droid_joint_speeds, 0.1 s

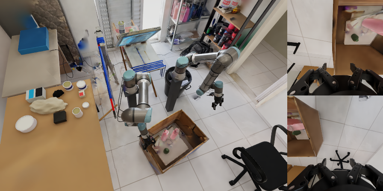R joints -70 -38 132 -209 -94 7, -442 -564 -158, -43 -8 -90, 21 -98 -1, 87. L joints 250 -8 113 -228 -71 -27, -576 256 -313, -58 -14 -80, 23 -97 0, 88. Camera -933 462 1247, 53 -19 -82, -33 -94 0

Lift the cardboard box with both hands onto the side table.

[-0.42, 0.44, -0.10, -0.46, 0.26, -0.34, 0.00, 0.00, 0.00, 0.00, 0.00, 0.00, 0.00, 0.00]
